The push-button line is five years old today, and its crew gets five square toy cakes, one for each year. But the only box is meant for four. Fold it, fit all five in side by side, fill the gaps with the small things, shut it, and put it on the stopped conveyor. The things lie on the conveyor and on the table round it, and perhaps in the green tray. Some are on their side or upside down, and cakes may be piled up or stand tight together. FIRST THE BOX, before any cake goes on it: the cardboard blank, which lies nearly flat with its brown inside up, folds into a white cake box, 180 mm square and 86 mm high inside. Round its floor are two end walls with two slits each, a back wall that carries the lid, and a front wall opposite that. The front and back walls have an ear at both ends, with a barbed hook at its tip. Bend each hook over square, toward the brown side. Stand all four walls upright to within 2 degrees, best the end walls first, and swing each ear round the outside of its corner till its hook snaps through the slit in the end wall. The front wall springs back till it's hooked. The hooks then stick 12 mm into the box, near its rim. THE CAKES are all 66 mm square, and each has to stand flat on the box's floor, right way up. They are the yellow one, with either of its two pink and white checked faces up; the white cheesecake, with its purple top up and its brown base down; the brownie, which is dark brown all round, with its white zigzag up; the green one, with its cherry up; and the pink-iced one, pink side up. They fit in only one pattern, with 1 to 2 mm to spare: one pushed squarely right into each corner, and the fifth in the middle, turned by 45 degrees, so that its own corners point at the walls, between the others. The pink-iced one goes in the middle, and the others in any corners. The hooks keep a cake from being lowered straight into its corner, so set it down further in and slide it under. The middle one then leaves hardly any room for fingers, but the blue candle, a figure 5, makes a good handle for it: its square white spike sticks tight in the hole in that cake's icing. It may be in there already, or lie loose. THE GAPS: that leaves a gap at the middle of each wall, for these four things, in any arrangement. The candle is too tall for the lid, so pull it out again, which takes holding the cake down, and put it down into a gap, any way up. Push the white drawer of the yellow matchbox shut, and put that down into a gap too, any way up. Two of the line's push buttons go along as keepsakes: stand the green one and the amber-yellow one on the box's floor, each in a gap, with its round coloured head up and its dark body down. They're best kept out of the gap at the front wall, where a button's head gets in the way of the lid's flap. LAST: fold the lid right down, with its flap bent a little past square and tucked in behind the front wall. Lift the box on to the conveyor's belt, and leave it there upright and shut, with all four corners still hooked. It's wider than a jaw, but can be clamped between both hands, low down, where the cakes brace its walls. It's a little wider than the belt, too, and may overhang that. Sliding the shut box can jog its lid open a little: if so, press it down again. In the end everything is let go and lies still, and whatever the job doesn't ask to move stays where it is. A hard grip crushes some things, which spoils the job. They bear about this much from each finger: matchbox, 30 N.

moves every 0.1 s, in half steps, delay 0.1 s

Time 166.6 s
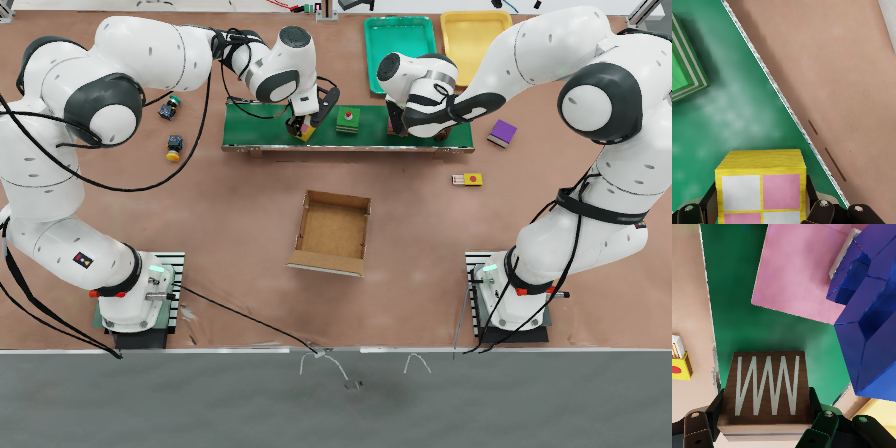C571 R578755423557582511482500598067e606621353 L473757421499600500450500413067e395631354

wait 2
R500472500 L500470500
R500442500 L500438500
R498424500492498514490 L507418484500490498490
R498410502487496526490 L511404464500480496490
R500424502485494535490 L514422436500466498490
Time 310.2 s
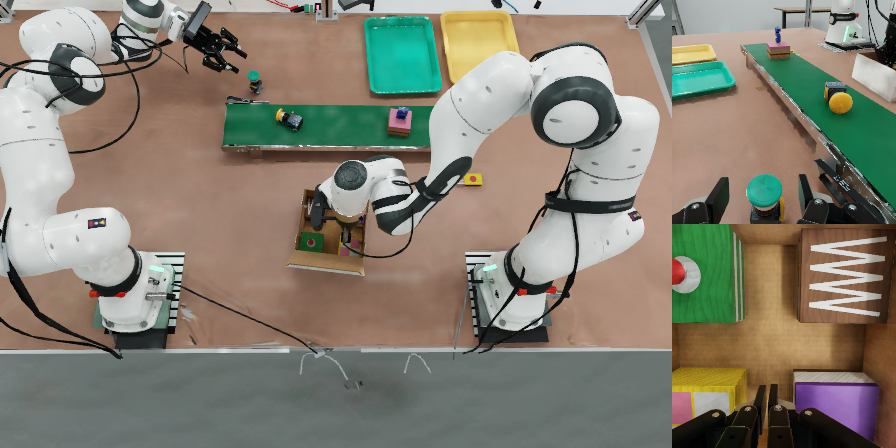C571 R507774343500600499510501600007e590628355 L423752474585544470467499406061e349671386

R510494496
R506496496502502500517
R506496496500502500517
R506496498500502500515
R506496500
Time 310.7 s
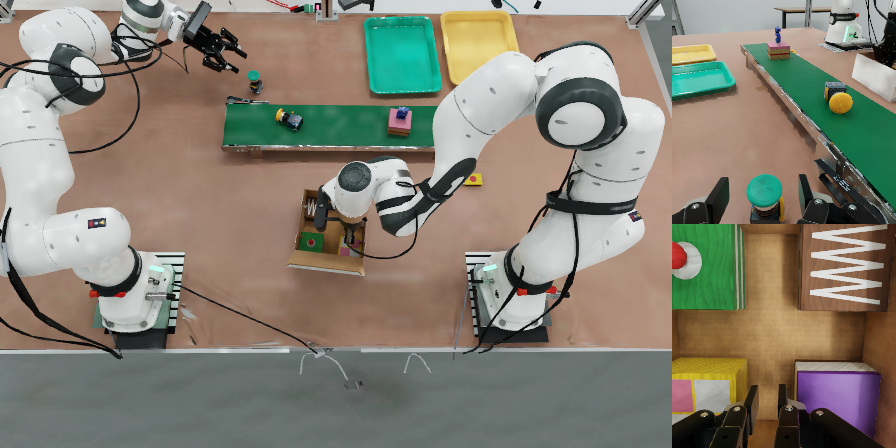C571 R508774343500600499509501600023e591626353 L423752474585544470467499406061e349671386

R506498500
R504500500
hold
hold
hold
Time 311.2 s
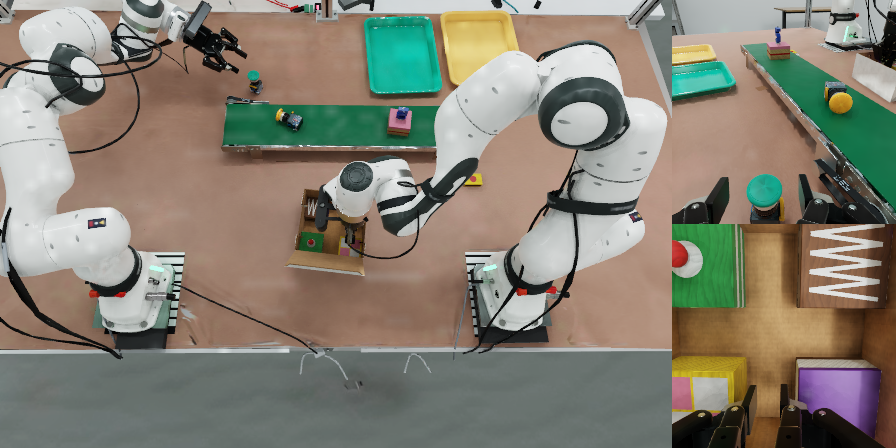C571 R508774343500600499510501600023e592626353 L423752474585544470467499406061e349671386

hold
hold
R502500500500500500483
R502500500500500500483
R502500500500500500485
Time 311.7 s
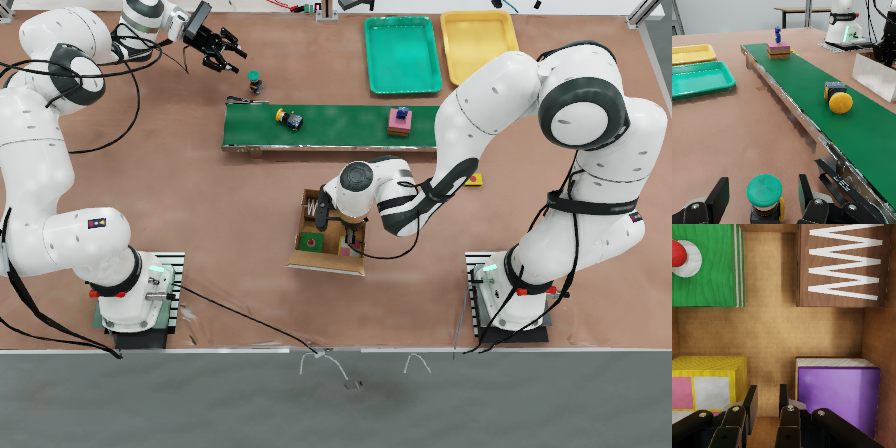C571 R509774343500600499510501599007e592626353 L423752474585544470467499406061e349671386

hold
R494498500
R494498500
R494500500
R494500500
R494500498
R494500498
R494478500
R494458500
R486438502
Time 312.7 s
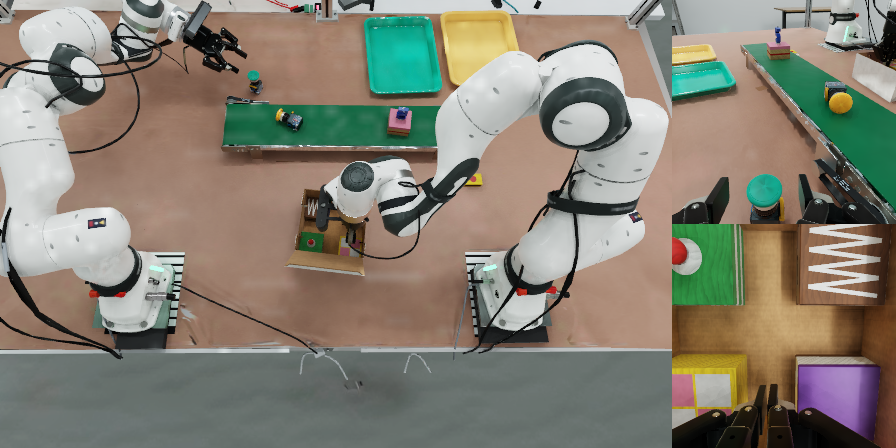C571 R508772342499600499511501599006e593625352 L423752474585544470467499406061e349671386

R486426506
R484420509502496496521
R480418511502496496521
R478410511500494496540
R478404511500494498540
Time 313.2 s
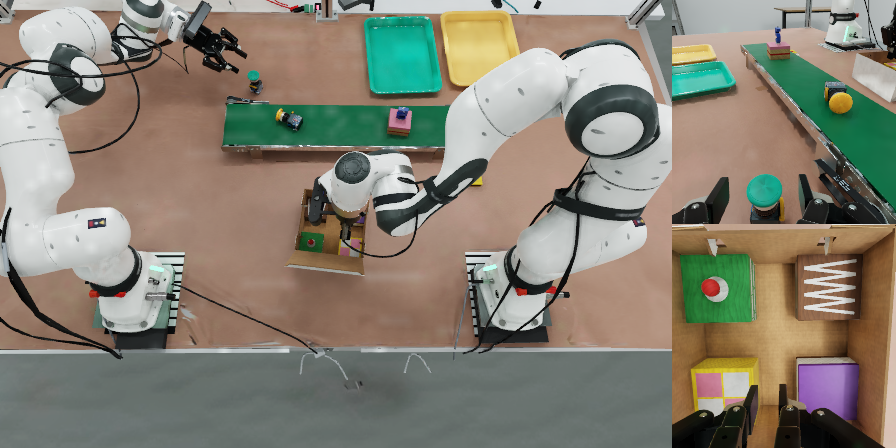C571 R503756342499600500512500599033e598619345 L423752474585544470467499406061e349671386

R486428512500494498540e522474455
R494456514500496498532
R500480510500496498519
R500490506498496498506
R500494502496496498500
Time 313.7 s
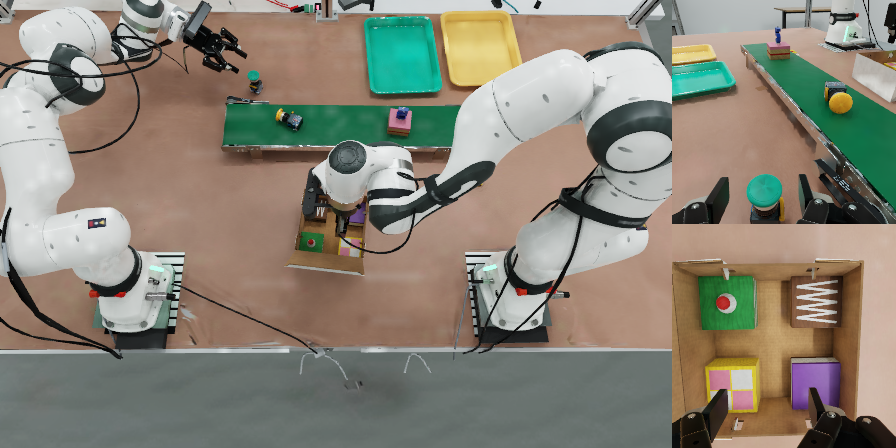C571 R502750343499600502512499599070e600616340 L423752474585544470467499406061e349671386

R500496502496496498500
R500494504
R498494506
R496494506
R498496504
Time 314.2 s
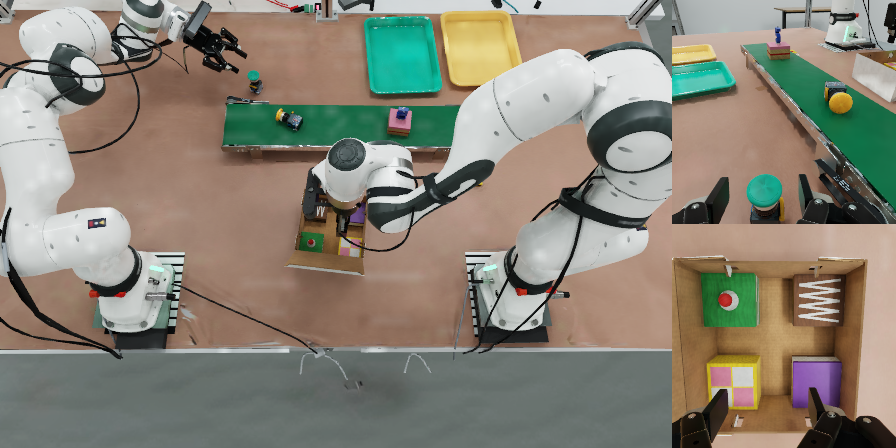C571 R502749343500600500510500600070e600616340 L423752474585544470467499406061e349671386

hold
hold
hold
R501488526
R504476552500500504500
R505466578
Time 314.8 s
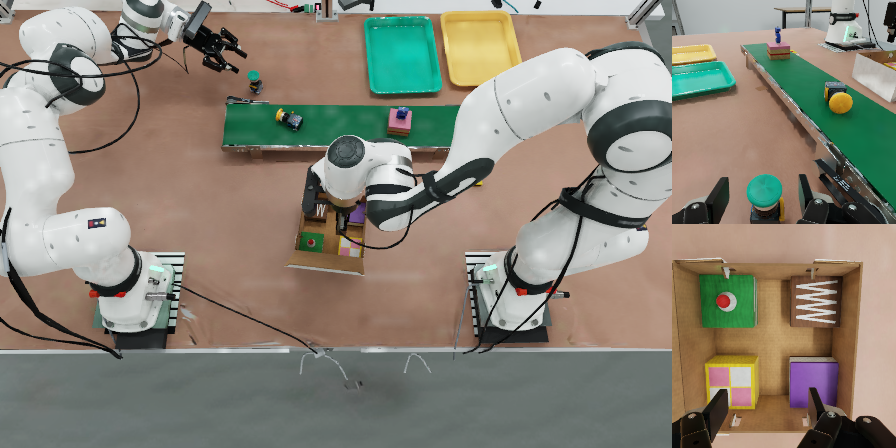C571 R502748346499600499510501600070e602615340 L423752474585544470467499406061e349671386

R511464592502500506486
R515464595504502506486
R517466591504502506488
R521470589504500508492
R523472589504500508492
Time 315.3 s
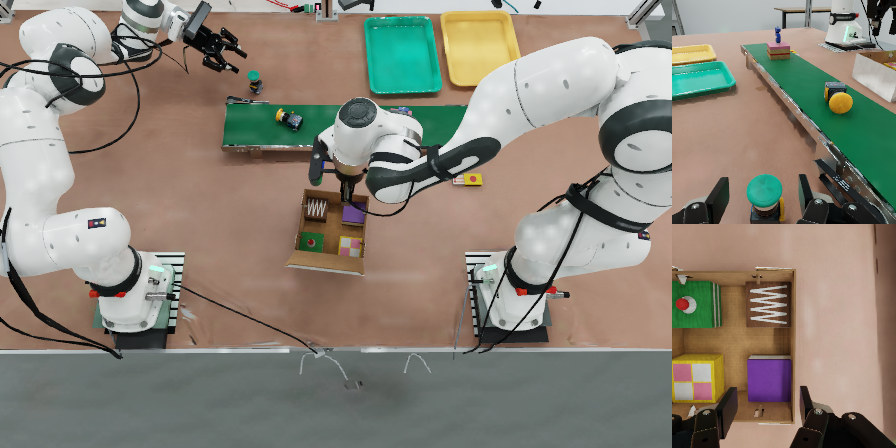C571 R505742363495600498510502599056e606614339 L423752474585544470467499406061e349671386

R525474589504500508492
R527476591506502508492
R527476589506502508492
R529476591506502508492
R533476591506502510495
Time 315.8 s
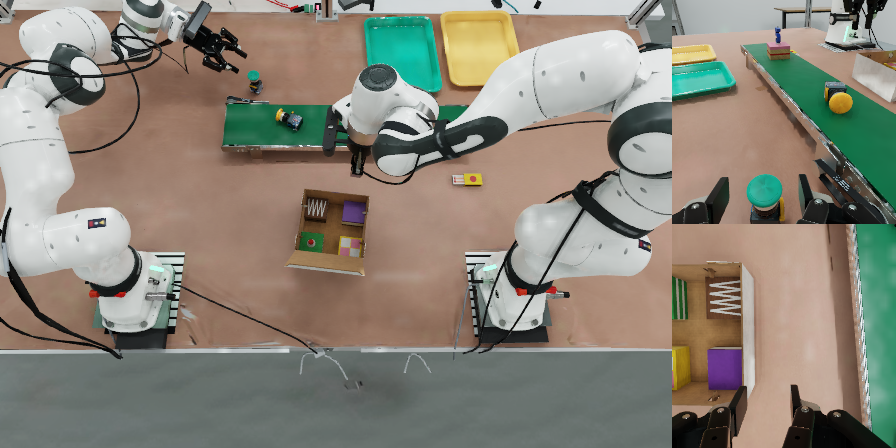C571 R511738380492600498510502599040e610612336 L423752474585544470467499406061e349671386

R535476591506502510495e501490470
R539478591506502508500
R543480590508502506500
R545480588508502506500
R547480590508502508500
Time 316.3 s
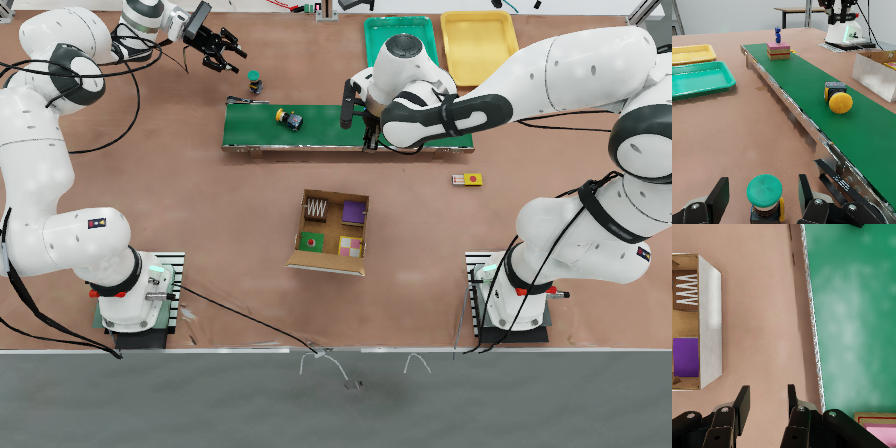C571 R519734395486599498510503599035e612611334 L423752474585544470467499406061e349671386

R551482588508502508500
R555482588508502508500
R557484586508502506500
R561486582508502506500
R561488580506502506500
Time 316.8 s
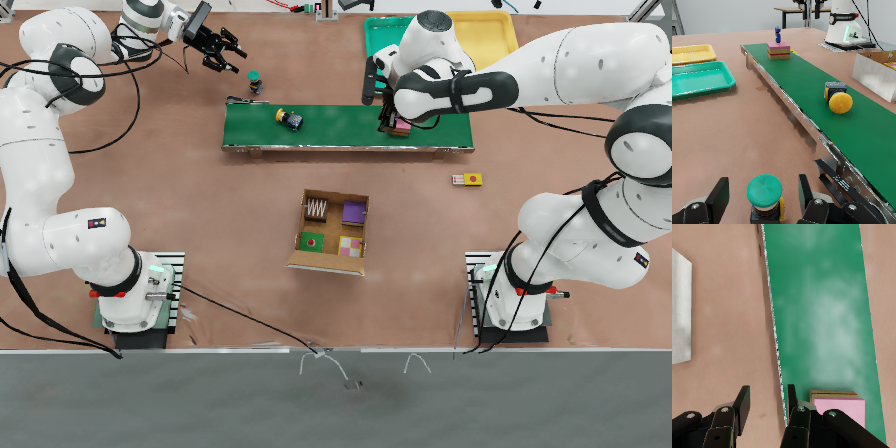C571 R530732410482598499510503599035e613611333 L423752474585544470467499406061e349671386

R561490576506502506500
R546490560506504506500e506500502
R538494549504504506500
R535496543504502504500
R529498539504502504500e504500504
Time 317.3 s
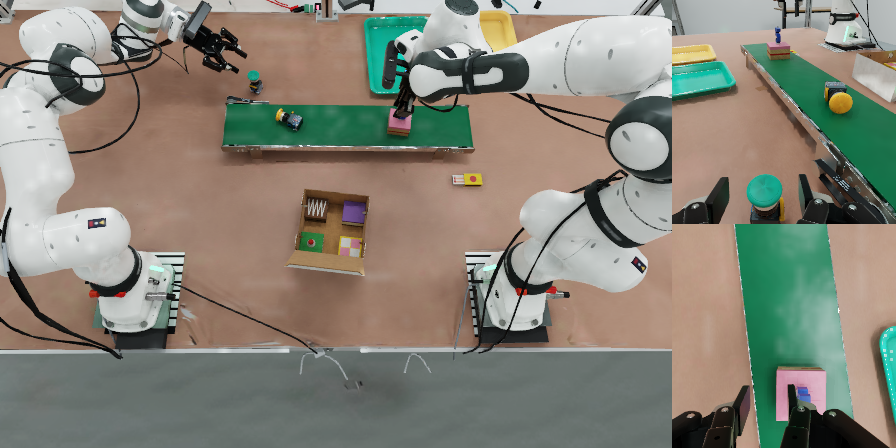C571 R541732420479598500511502599035e615611333 L423752474585544470467499406061e349671386

R525498535504502504500e504500504
R519498531504502506500
R513496526504502504500
R513496522
R513498522
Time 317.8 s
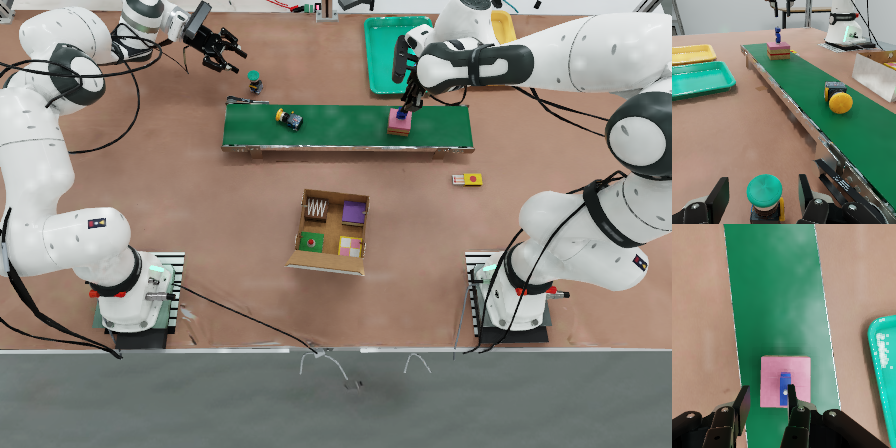C571 R545732424477597501511502599035e615611334 L423752474585544470467499406061e349671386

R515498523
R515498523
R511498520
R507498518
R504498514
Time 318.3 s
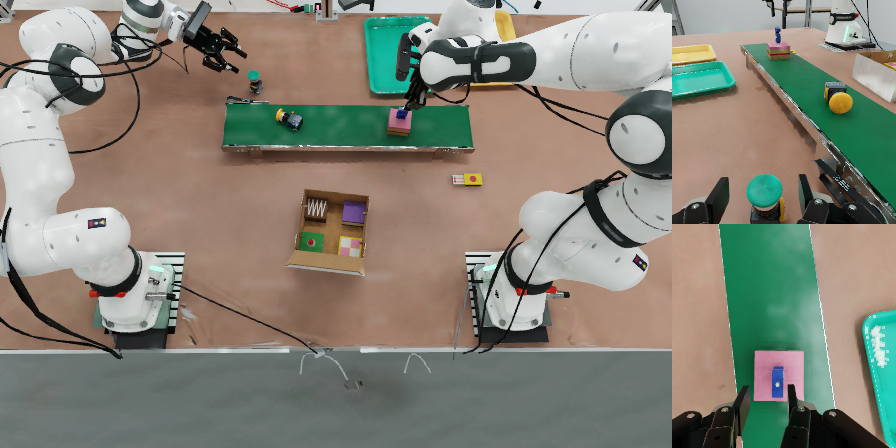C571 R547732425477597501511501599035e616611334 L423752474585544470467499406061e349671386

R504500514
R504500512
R504500512
R502500510
R500500508
R496502504
R494502500
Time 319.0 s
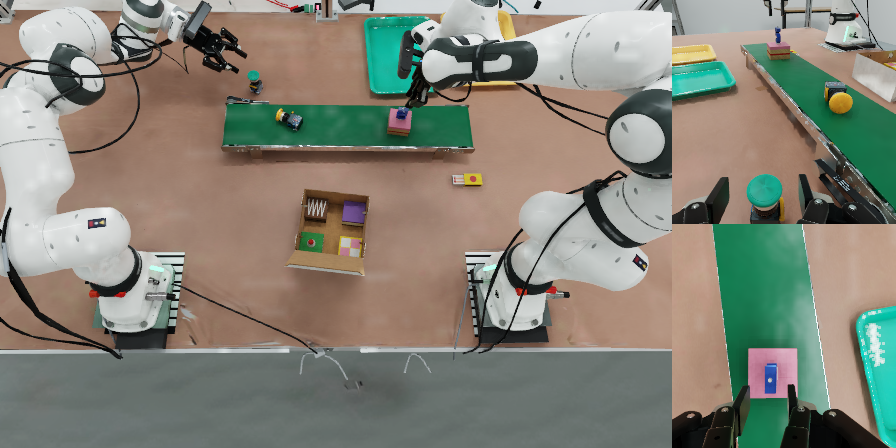C571 R548731427477597502512500599035e616611334 L423752474585544470467499406061e349671386

R494502500
R496502500
hold
hold
hold
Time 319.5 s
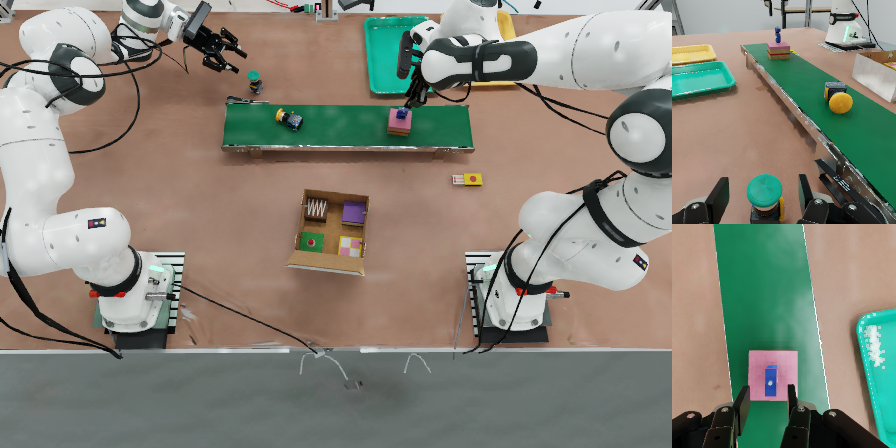C571 R547732427477597502511500599035e616611335 L423752474585544470467499406061e349671386

hold
hold
hold
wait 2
R498516498
R496534498
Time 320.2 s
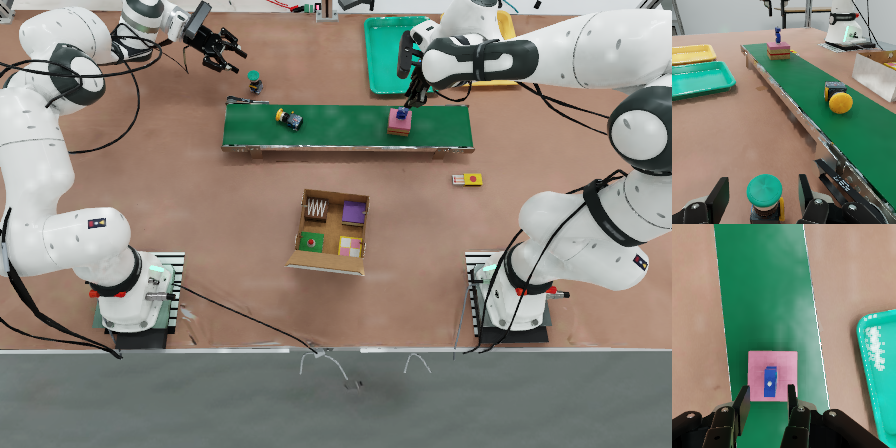C571 R547732427477597502511500599035e617611337 L423752474585544470467499406061e349671386

R494532498
R492542494498502504500
R494542494
R496542492
R496532492
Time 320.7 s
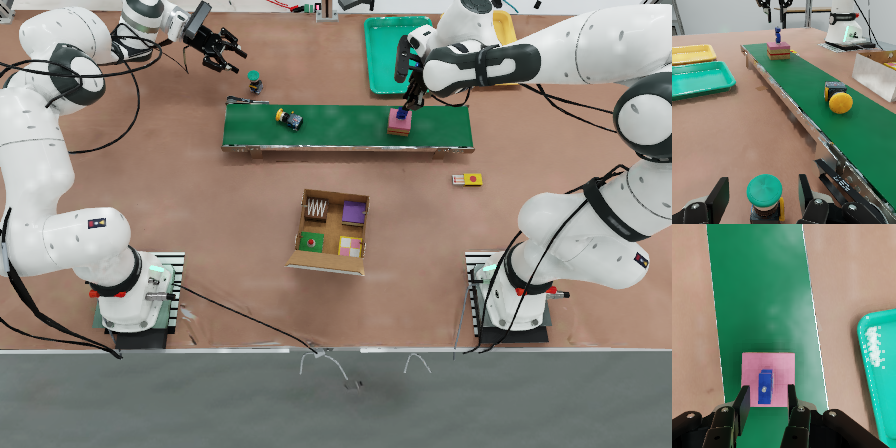C571 R547737428476597503511500599035e621613342 L423752474585544470467499406061e349671386

R496528492
R498524492
R498524492
R498524492
R498526492
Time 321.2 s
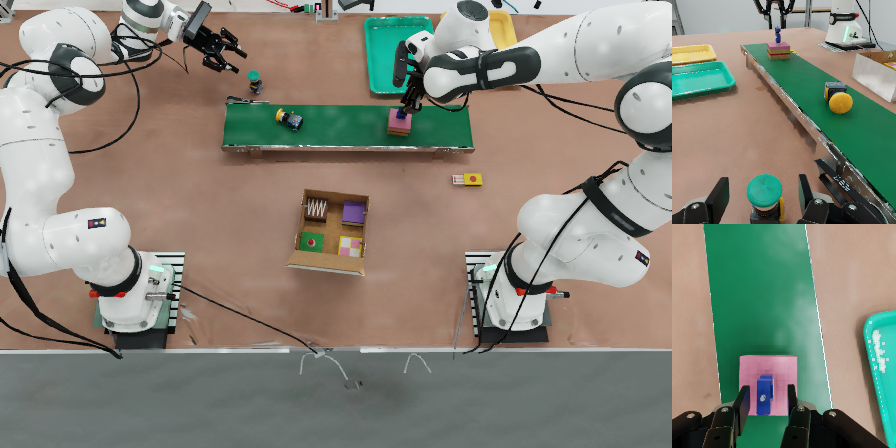C571 R546741428476597502511501599035e623615346 L423752474585544470467499406061e349671386

R500524492
R500518492
R502512492
R502508494
R504504494
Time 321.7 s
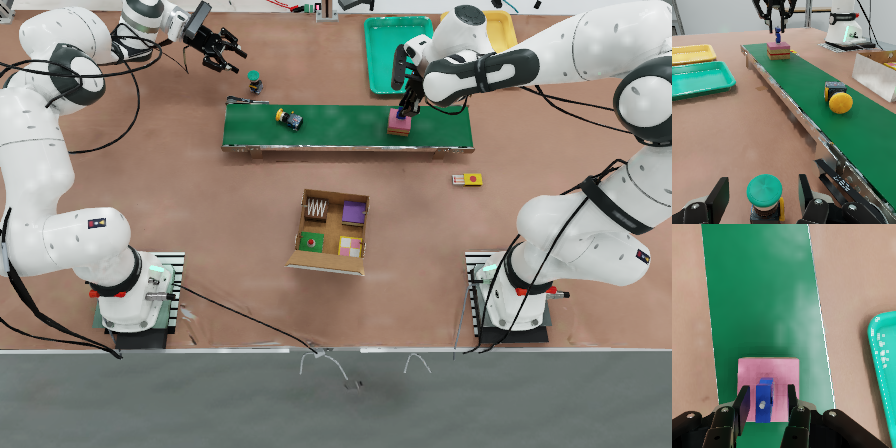C571 R545744428476597502511501599035e623616349 L423752474585544470467499406061e349671386

R504504494
R504504494
R504502494
R504500496
hold
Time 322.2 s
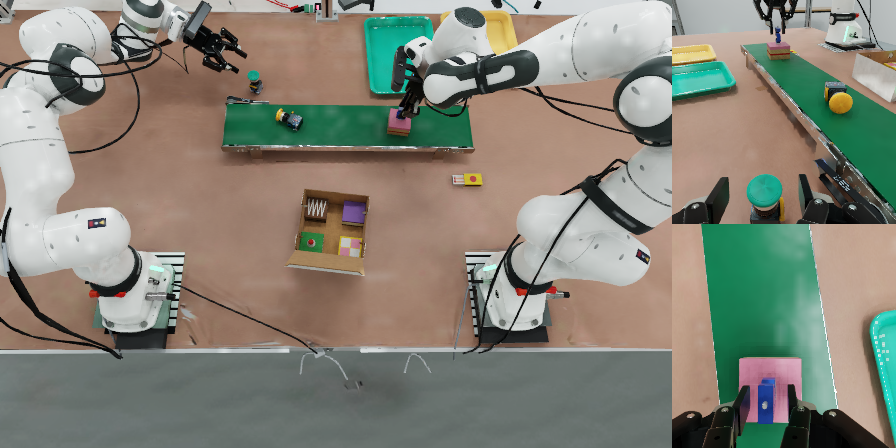C571 R545745427476597502512501599035e623616349 L423752474585544470467499406061e349671386

hold
R502496500
R502496500
R502496500
hold
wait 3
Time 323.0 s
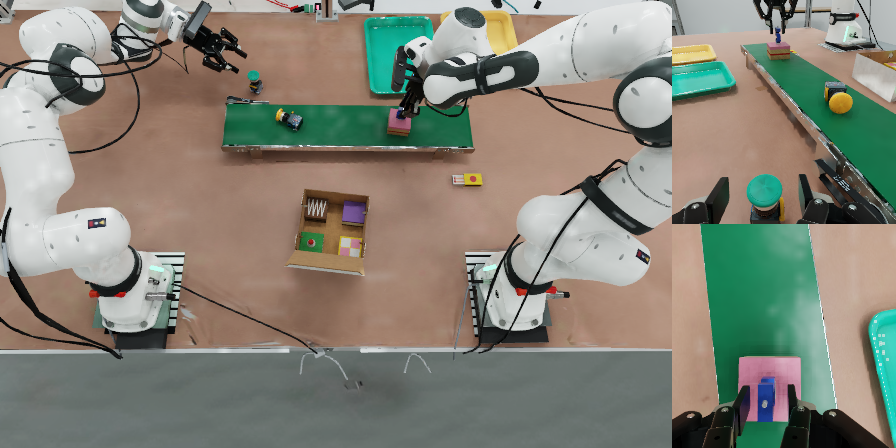C571 R546744427476597503512500599035e623616348 L423752474585544470467499406061e349671386

hold
R500502498498500502465
R500502498498500502465
R500500500498500502467
R500500500500500502483
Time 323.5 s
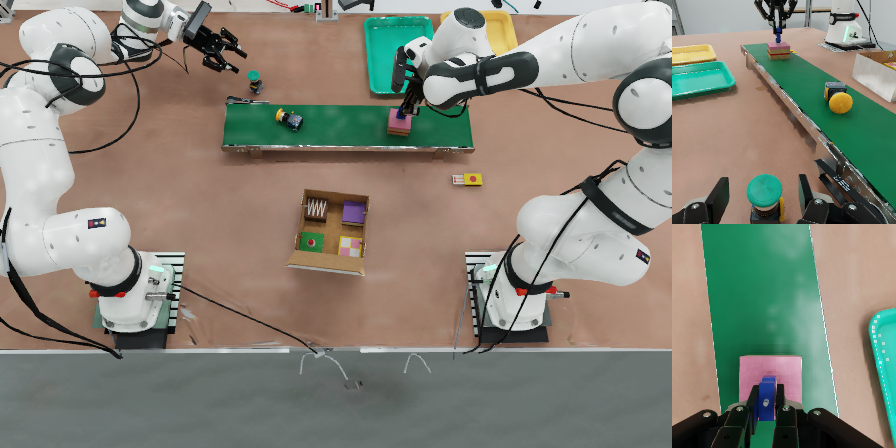C571 R546744427476597503512500599012e623616348 L423752474585544470467499406061e349671386

R500500500500500502488
R500500500500500502488
R500500500500500502488
hold
hold
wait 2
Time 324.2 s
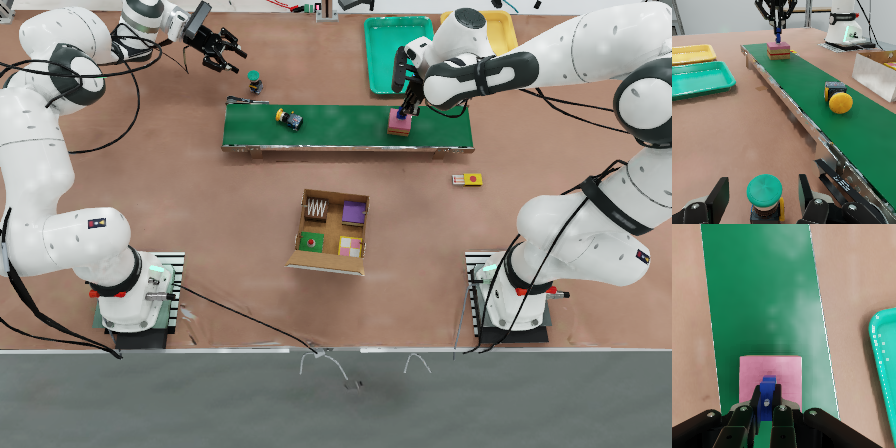C571 R546744427476597503512500599012e623615347 L423752474585544470467499406061e349671386

R498470500
R498440500
R480418499500502498490
R468406501502506492490
R440426498504510490490
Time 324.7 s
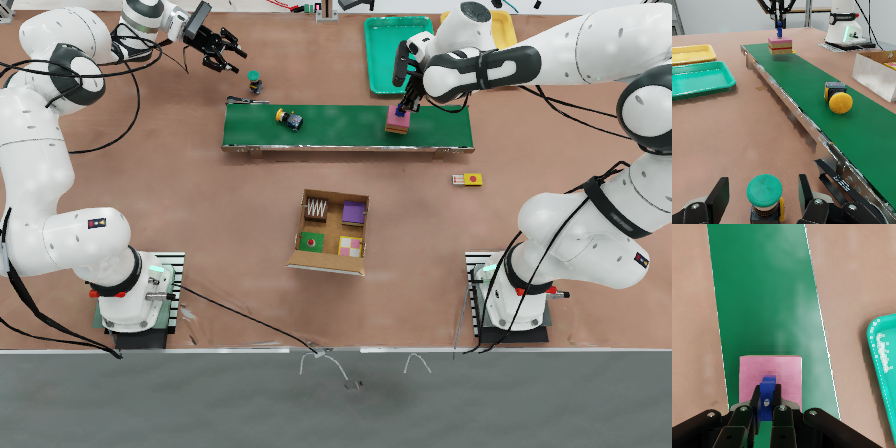C571 R542735426474597503515501599012e621614343 L423752474585544470467499406061e349671386

R420448495504514492490
R406470491502516494490
R432484498502512494490
R432490496500512496490
R428494491500516498490
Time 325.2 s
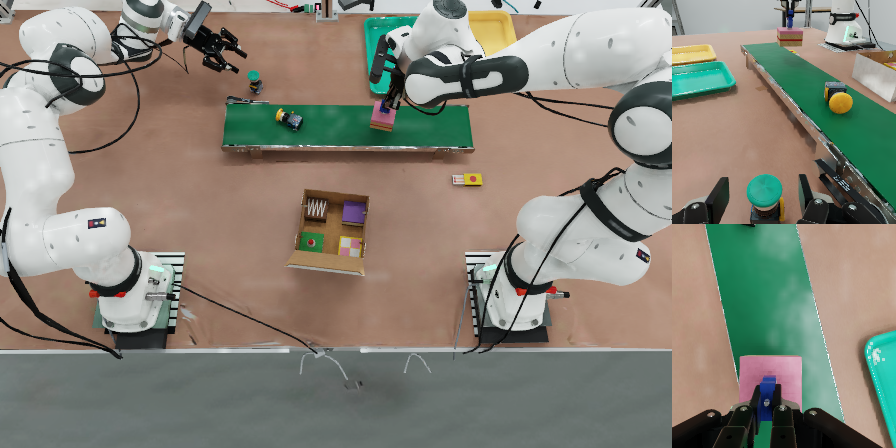C571 R530731422478597507522498598012e616613340 L423752474585544470467499406061e349671386

R415496483500518498490
R430498488500514500490
R429498481500514500490
R431498478502516500490
R423498469502518498490
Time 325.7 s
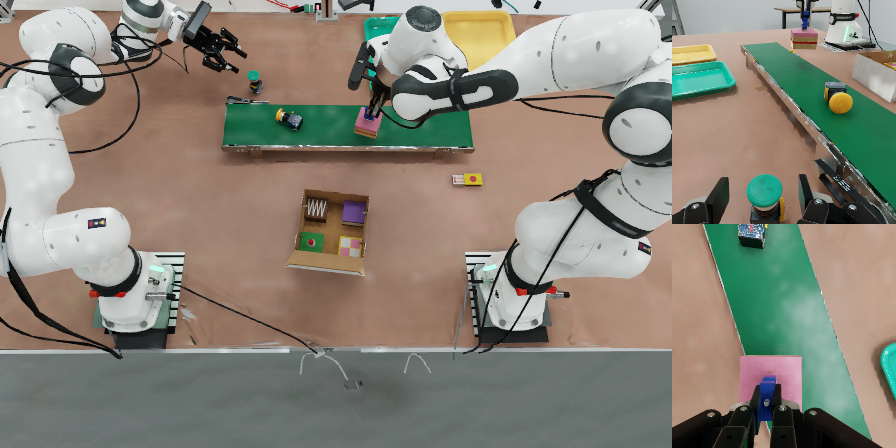C571 R518731415480597510532497595012e613613341 L423752474585544470467499406061e349671386

R435498478502514500490
R435498472502514500490
R437500468504516498490
R431502460504518498490
R443500470504514498490
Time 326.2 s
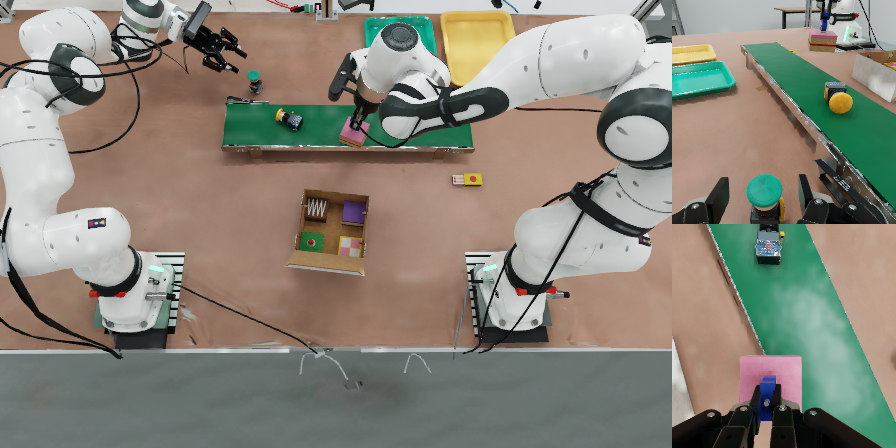C571 R508731406482597513541495591012e610614340 L423752474585544470467499406061e349671386

R445500464504514500490
R447500460504516498490
R444502452504518498490
R455502464504514498490
R457502458504514498490
